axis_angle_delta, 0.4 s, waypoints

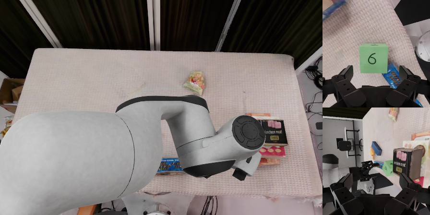R 404 -461 258, 0 91 -41, 0 -41 -91, 85. L 304 -170 126, 0 0 -100, -88 48 0, 85. Camera 181 -4 868, 36 1 -93, 6 -100 1

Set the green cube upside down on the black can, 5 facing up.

right position: -0.1 0.0 0.0; rotation: -0.15 0.97 0.20 0.2; gripper: 8.5
left position: 0.4 -0.3 -6.9; rotation: -0.43 0.89 0.14 0.2; gripper: 8.5
